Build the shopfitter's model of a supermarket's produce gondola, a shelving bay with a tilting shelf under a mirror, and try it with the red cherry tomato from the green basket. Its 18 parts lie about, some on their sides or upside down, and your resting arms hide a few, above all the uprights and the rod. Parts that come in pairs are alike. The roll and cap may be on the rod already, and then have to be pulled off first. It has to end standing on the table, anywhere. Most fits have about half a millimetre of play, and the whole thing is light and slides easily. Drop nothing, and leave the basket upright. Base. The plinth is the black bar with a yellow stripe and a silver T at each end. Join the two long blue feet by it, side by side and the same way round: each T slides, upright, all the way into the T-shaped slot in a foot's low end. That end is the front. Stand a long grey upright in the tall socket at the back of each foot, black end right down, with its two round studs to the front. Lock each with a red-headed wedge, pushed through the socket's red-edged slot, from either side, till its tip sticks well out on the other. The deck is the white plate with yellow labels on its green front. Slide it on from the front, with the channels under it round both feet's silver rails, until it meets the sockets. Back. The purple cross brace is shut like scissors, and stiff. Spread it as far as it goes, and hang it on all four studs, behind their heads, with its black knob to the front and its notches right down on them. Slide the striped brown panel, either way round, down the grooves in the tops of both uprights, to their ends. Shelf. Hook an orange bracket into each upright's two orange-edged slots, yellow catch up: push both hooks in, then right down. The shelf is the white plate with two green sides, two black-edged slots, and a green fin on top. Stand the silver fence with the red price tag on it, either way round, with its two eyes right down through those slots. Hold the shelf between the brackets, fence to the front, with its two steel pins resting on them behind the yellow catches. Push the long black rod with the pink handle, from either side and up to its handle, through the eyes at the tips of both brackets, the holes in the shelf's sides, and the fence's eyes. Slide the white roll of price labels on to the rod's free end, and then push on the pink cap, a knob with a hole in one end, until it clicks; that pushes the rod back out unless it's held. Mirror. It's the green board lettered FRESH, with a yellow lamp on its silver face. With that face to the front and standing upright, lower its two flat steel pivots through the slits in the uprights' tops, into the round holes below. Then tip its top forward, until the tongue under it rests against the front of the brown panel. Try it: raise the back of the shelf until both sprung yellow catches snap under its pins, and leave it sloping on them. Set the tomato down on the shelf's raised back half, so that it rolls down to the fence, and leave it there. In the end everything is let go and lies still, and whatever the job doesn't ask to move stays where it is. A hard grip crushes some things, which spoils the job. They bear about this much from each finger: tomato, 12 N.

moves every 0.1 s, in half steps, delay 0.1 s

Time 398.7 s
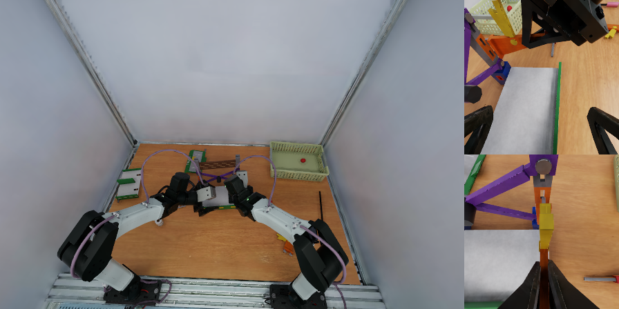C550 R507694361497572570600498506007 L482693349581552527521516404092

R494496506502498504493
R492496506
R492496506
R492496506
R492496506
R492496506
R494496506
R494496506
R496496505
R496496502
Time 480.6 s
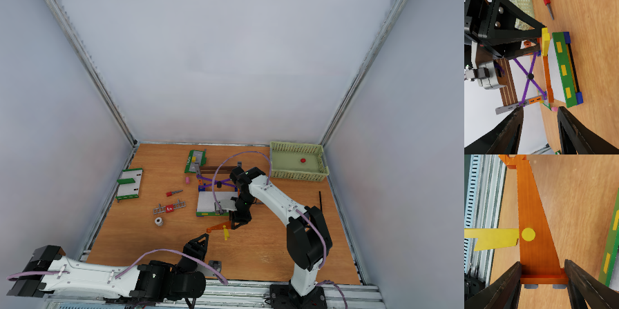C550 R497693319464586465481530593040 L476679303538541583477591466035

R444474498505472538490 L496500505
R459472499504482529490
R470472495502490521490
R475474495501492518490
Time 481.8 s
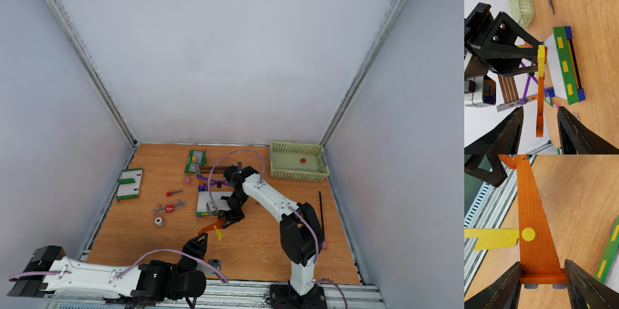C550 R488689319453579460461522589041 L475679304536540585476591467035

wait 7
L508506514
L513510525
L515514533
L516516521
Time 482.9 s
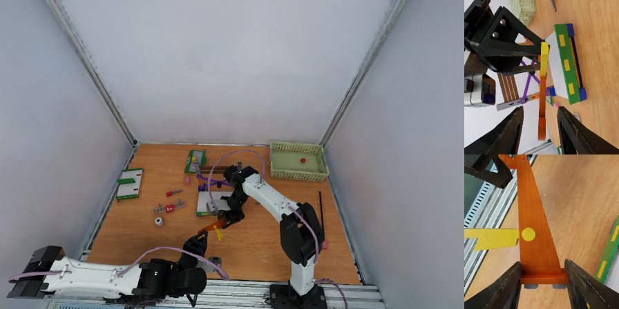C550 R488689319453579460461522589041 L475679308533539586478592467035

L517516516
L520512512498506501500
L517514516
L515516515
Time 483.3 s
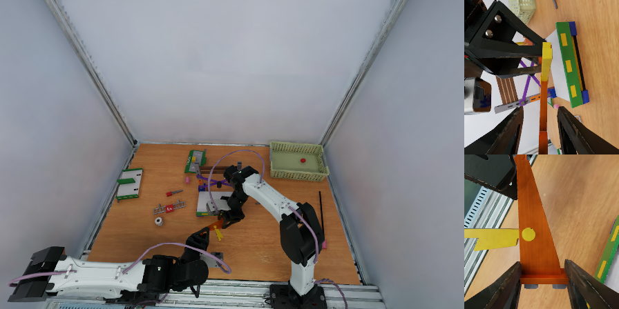C550 R488689319453579460461522589041 L476680310533540586477591467035

L516512514
L515512515
L515512510
L512512505
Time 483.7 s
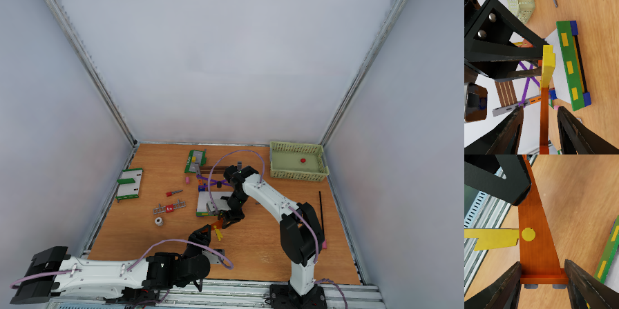C550 R488689319453579460461522589041 L477681313533540586477591466035

L510510502
L507508501
L507508501
L506508499
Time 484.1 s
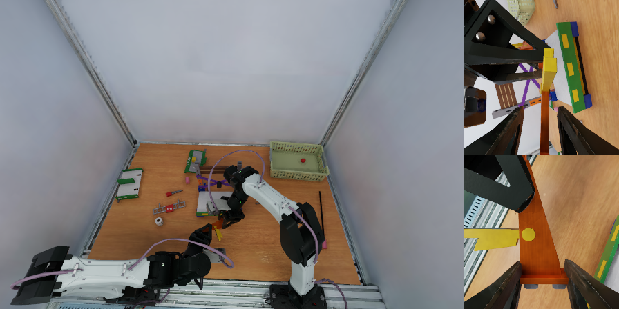C550 R488690319453579460461522589041 L478682313534540585477591466035

L504508500
L504506498
L502502499
hold
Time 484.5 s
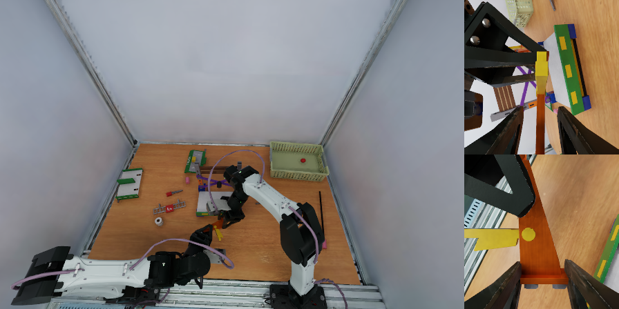C550 R488689319454579461461521589041 L478683313535540585476591466035

hold
hold
hold
L498500501500498500466
L498500501500498500466
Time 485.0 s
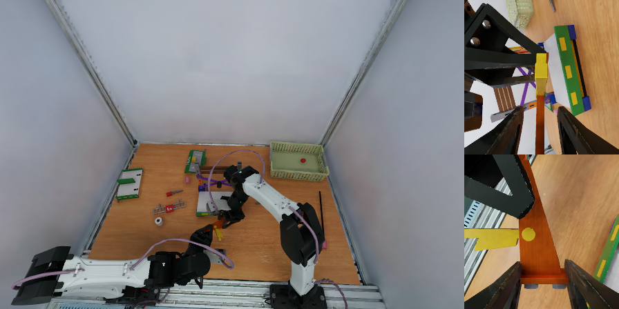C550 R488689319453579461461521589041 L478683313535540584476591466027

L500500500500498500481
L498500501498500501495
L498500501498500501495
L498500501498500501495
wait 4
R501502497499500498518
R501502497499500498518
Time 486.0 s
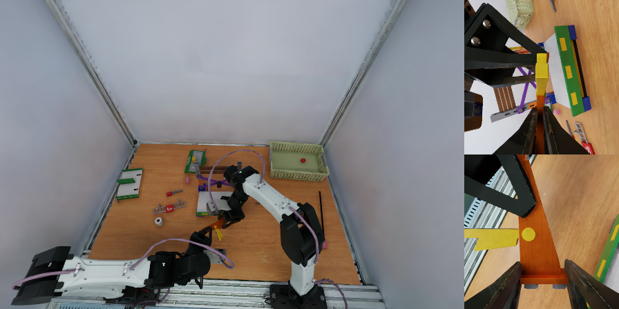C550 R488689319453579461461521589041 L478683313535540584476591466007

R502502499499500498517
L504492500
L509488500503498494495
L509486500502498492494
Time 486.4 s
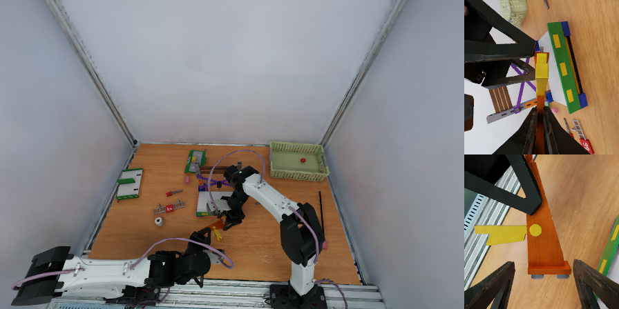C550 R488689319454579460461522589057 L477685313534543584473589465007

L509486500502498492494
L509486500503498494494
L507488501503500494494
R510484510 L504490503
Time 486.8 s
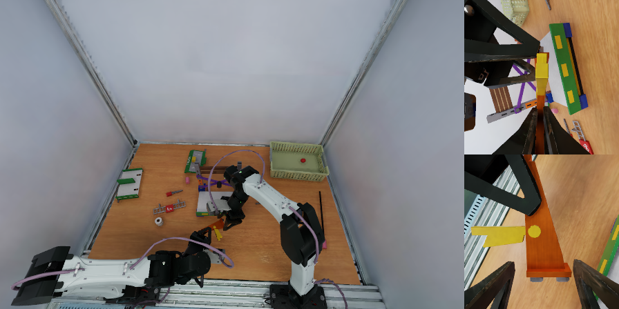C550 R488689319454579460461522589057 L478684313534543584475590464007

R519466519 L501494502
R529448528
R531438536
R524460523 L496502500
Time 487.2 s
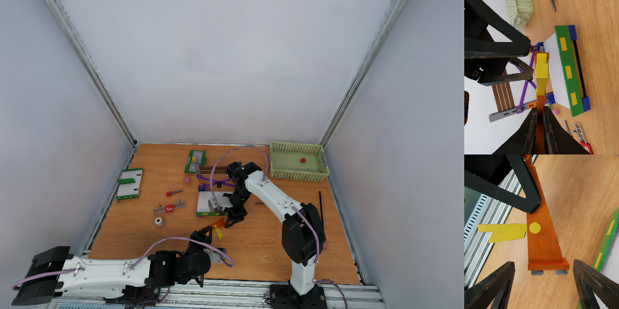C550 R491684321453580461462522590057 L478683314535541584477591465007

R514484509 L497504499
R504506500495494498500 L497504499
R499510503497494499500 L497504499
R497508506 L497504499
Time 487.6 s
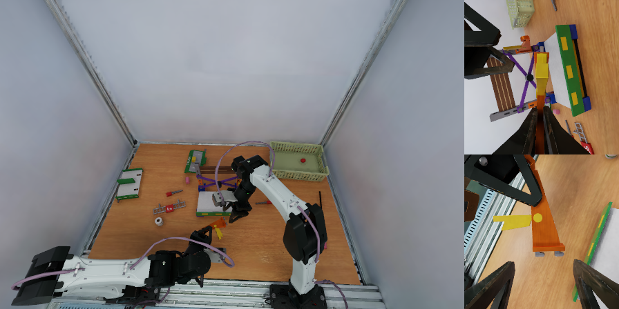C550 R494680323453580461463522590057 L478682314535541585477591466007

R495508507 L497504499
R495506507 L497504499
R497504506 L497504499
R497500504 L497504499
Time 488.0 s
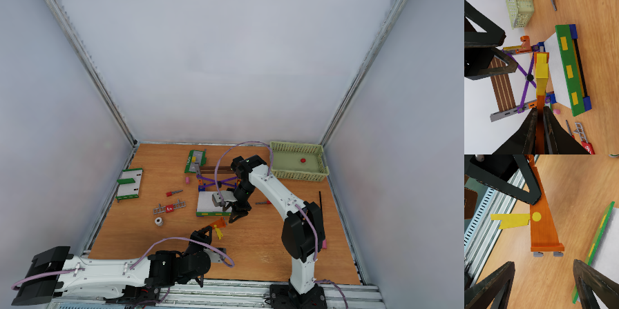C550 R493681323454579460461522589057 L478682314535541585477591466007

L497504499
L497504499
L497504499
hold
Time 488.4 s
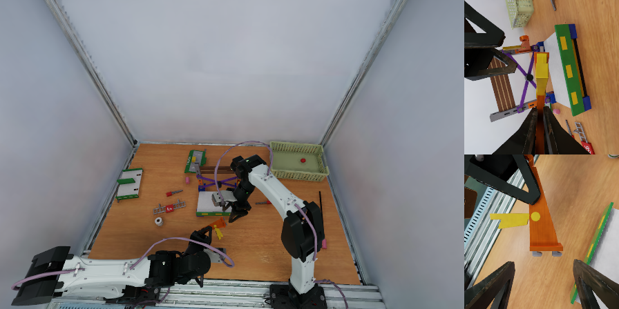C550 R493681323454579460461522589057 L478683314535541585477591466007

hold
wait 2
R505484509507498510500 L491500505496492493494
R510470515516494517500 L482502509494486485494
R523438526534484534535 L465502519487470466494
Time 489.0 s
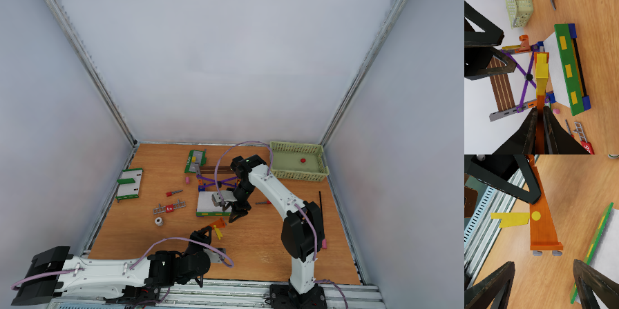C550 R493681324454579460459520589057 L478683314535541585479591465007

R533406537549478549535 L449504527481458451494
R540376537568472559523 L433504536476446438494
R540362533578466565500 L423506539475440432494
R526396518576470557500 L419510534475436427494
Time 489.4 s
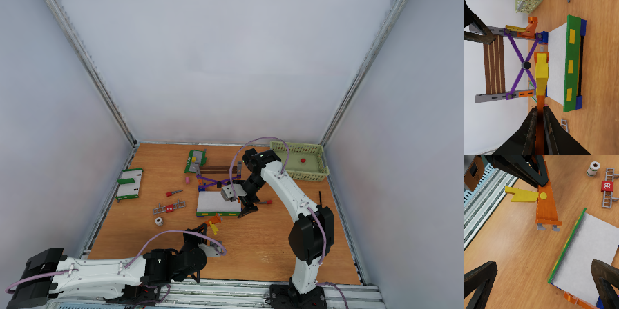C550 R500671330443578473452495587091 L472682317529541586504590456007

R510436515573476552500 L419512532476436425494
R493492508565486545500 L418514528479434423494
R484530504557492540500 L417514526482434424494
R480546506556498540500 L417514524485432422494
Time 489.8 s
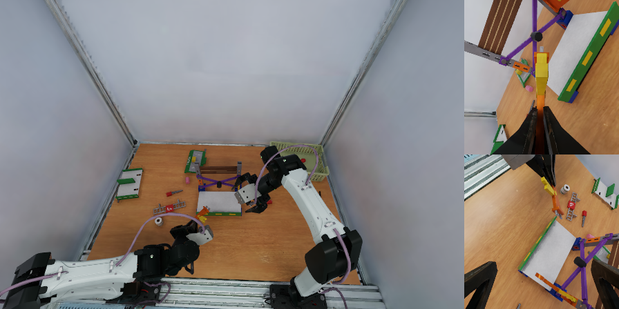C550 R504665330429570493449456574091 L460683321518542589553572456007

R479544507558500541500 L417514522487432421494
R480542501559500543500 L416514518490432422494
R481538499559502543500 L415514516492432422494
R472548520548508535500 L440514523487436430494
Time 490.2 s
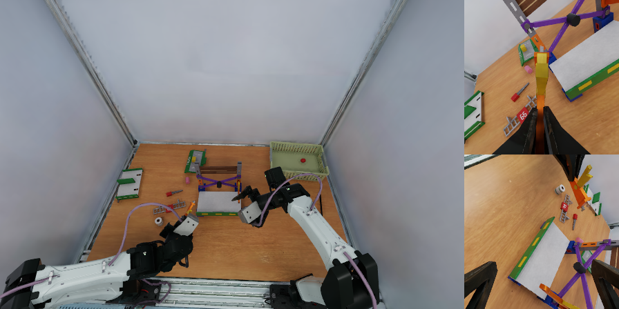C550 R504675326421562505455437564091 L451684324508542590584547471007

R464558542536514529500 L461514532482442437494
R451564569520520521500 L515520558469456451494
R447572578508524514500 L569518579459470456494
R455558569505524509500 L599526592454484461494
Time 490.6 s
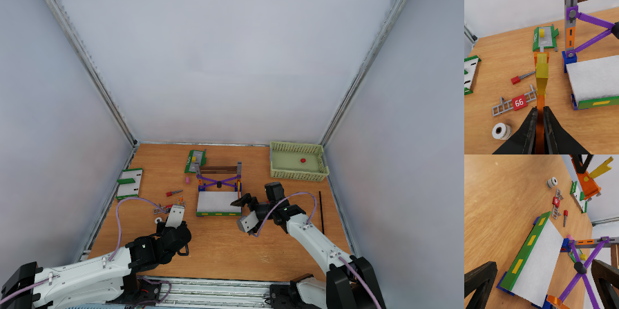C550 R499688330417552517466426558091 L447685332495550586599517496007

R468538555504522507500 L603538590454492465494
R482512535506516508500 L575536573463496472494
R490500519506510508500 L557520565473498476494
R495502507503506505500 L537510548482500483494
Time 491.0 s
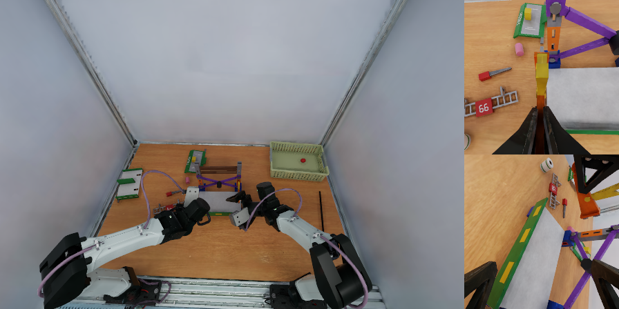C550 R496693337417551524471425560091 L459691345497566575600506500007

R497508499 L522506536489502488494
R497510495 L516500521494502492494
R497512495 L515496515496502493494
R497510495 L514492513499502494494
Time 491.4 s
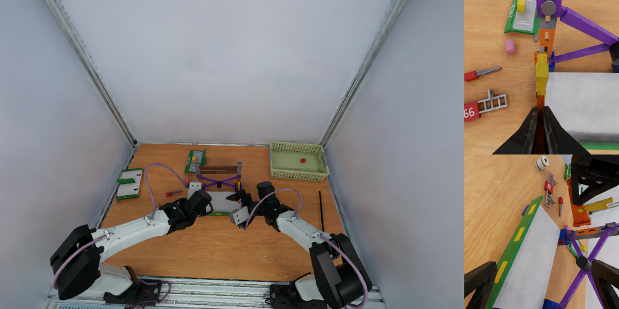C550 R496693337417550525473425560091 L460693348498570572600502500007

R497506499 L514490513
R498500501 L512490514
L512490514
L509492513
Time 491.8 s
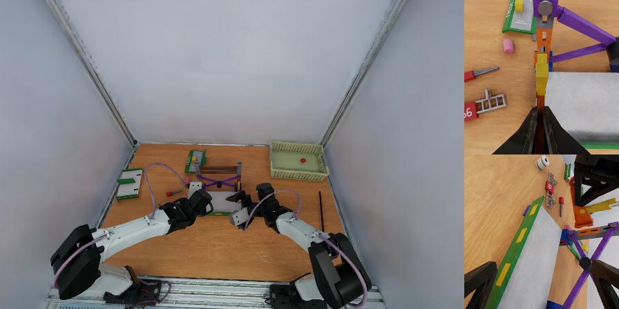C550 R495693337417549526474424560091 L461693349500570572600501500007

L506496508
hold
hold
hold
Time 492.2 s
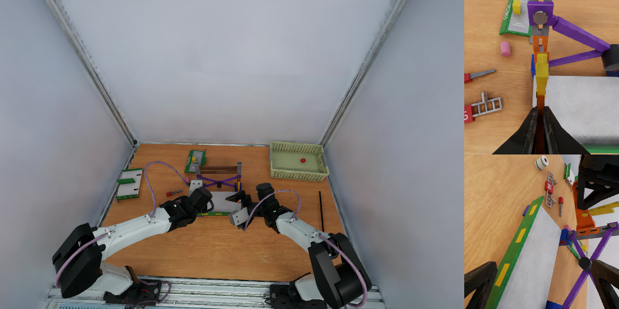C550 R495693337417549526474424560091 L462692350501570571600500499007

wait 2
L497500504
L495500507
L495500507
L498500508
L500500504
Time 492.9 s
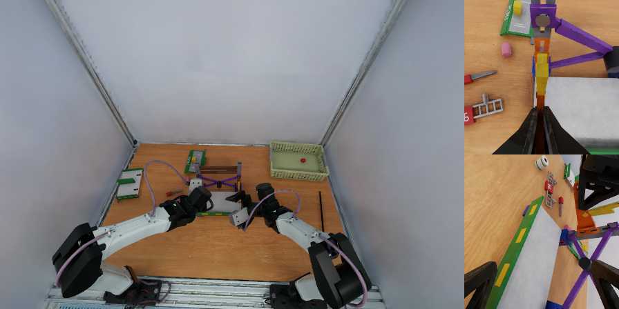C550 R495693337417549526474424560091 L461692351500570571600500500007

hold
hold
hold
hold
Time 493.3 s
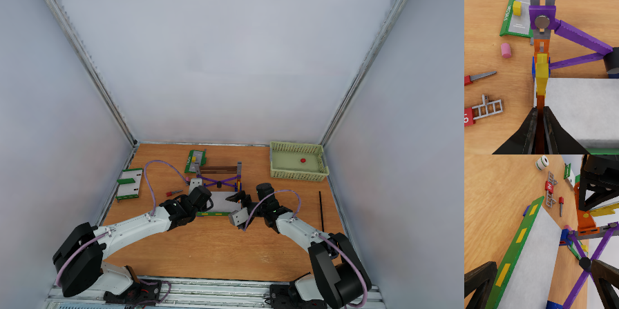C550 R495693337417550526474425560091 L461692351501570571600500499007

hold
L499500503
L500500504
L500500509
L501500511
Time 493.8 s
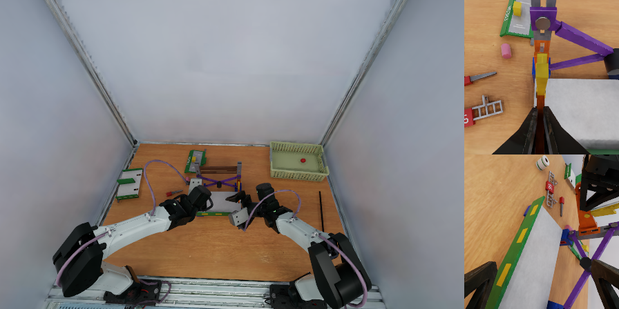C550 R495694337417550526473425560091 L461692352500570571600500500007

L502500512
L502500512
L500500509
L500500504
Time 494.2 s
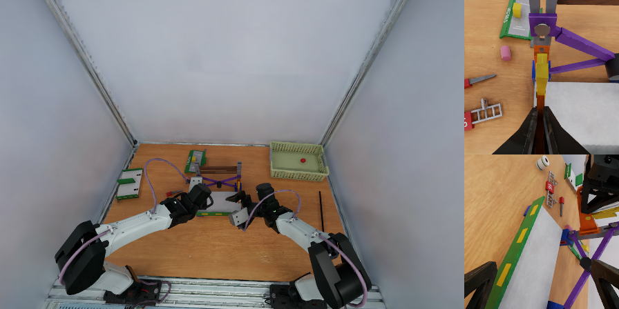C550 R495694337417550526473425560091 L461692353500570571600500500007

hold
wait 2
L502500504
L502500508
L500500509
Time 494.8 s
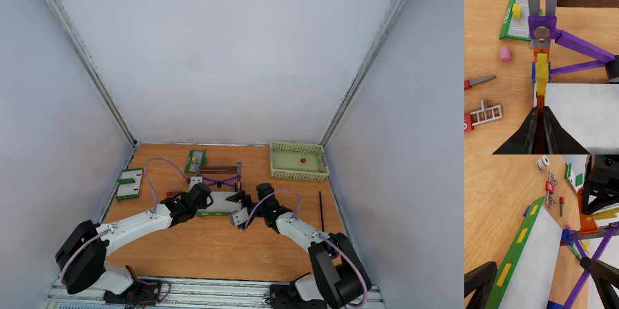C550 R495694337417550526473425560091 L461692354501570571600500499007

L499498507
L500498504
L500496504
L501498502
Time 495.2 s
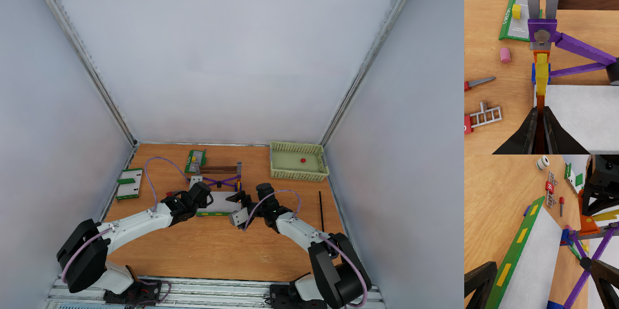C550 R495694337417550526473425560091 L461692355501570571600500499007

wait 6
L502498504499500498494
L502502504
L502506504
L501510502
L501514502
L500514500
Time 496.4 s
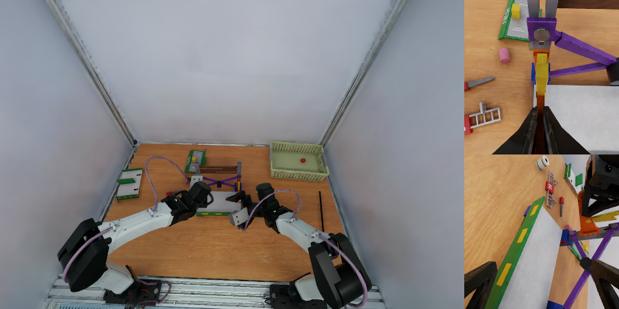C550 R495693337417550526474425560091 L462693355501570571600500499007

L500512500
L499514498
L499514498
L499512498
L499510498
L499510498
L499510498
L499510498
L499510498
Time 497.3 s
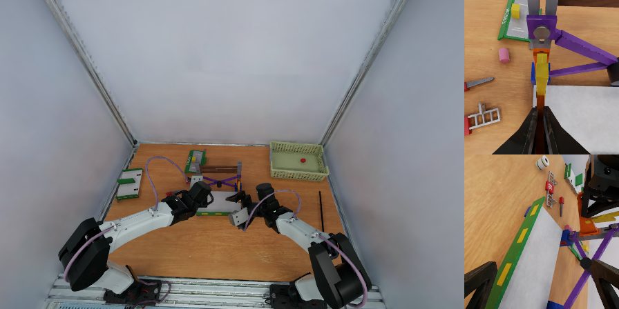C550 R495693337417550526474425560091 L462693355501570571600500499007

L499510498
L498508496
L500506496
L500504496
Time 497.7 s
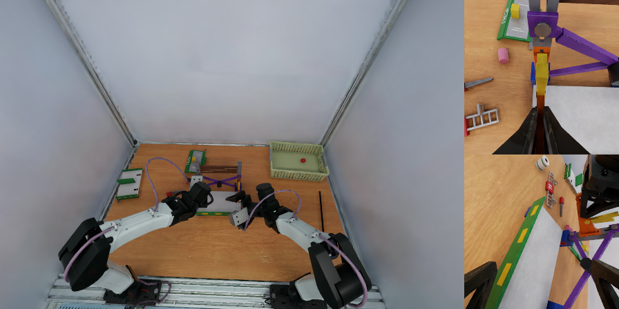C550 R495693337417550526474425560091 L462694356501570572600499499007

L498504496
L498504496
L498504496
L498504496
L499502498
L498502496
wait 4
L499502498498500501524
L499502498498500501524
L499500498498500501521
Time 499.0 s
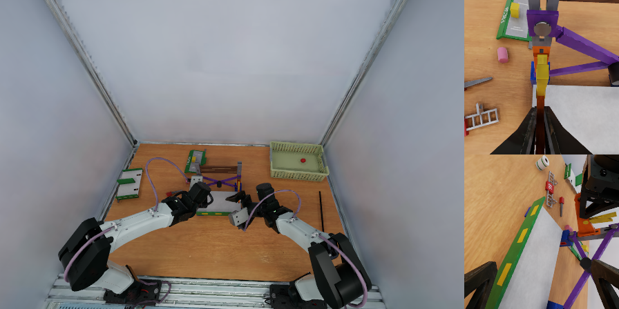C550 R495693337417550526474425560091 L462694355502570571600498499028

hold
hold
hold
hold
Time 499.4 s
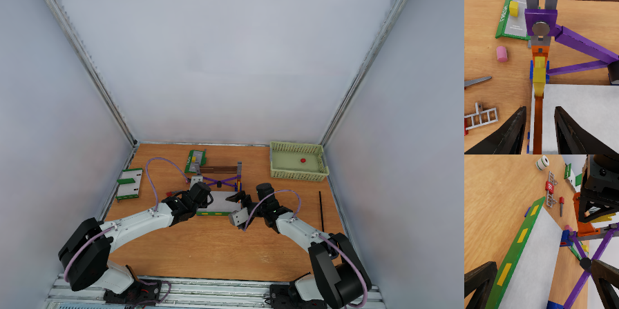C550 R495693337417550526474425560091 L462694355502571571600499499029

hold
L499496503
L500496504
L502494504
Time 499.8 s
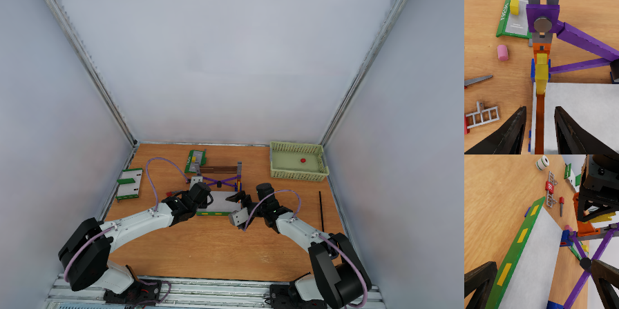C550 R495693337417550526474425560091 L462695355501571570600499499029

L502494504
L502494504
L502494504
L502496504
L500498504
hold
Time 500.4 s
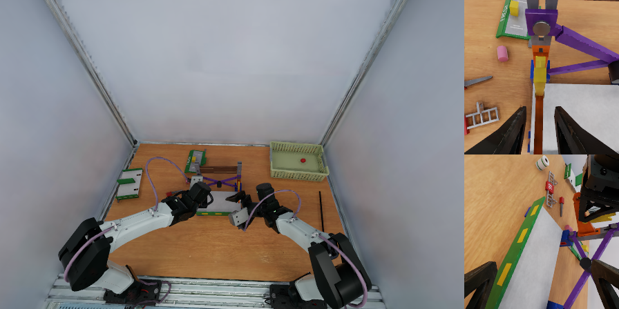C550 R495693337417550526474425560091 L462694355502571570600499499029

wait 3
L499490494
L499482485
L499470473
L500460462
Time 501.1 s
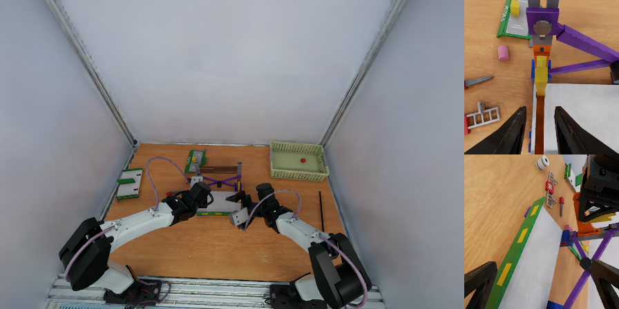C550 R495693337417550526473425560091 L461694355500571570600500500029

L501452459
L501452459
L502456474505500497500
L501458486
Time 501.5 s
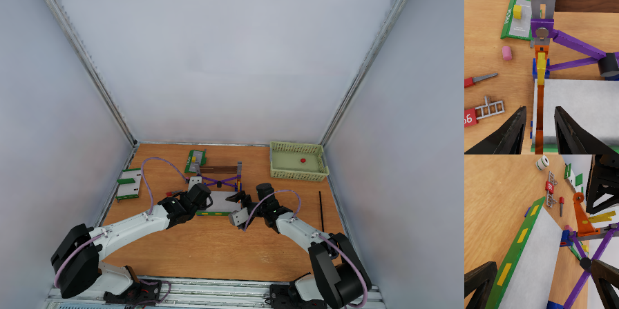C550 R495693337417550526473425560091 L461689351501570571600499499029

L509434500511502499519
L514408509516504496519
L516374512523508497512
L514350513528510497500
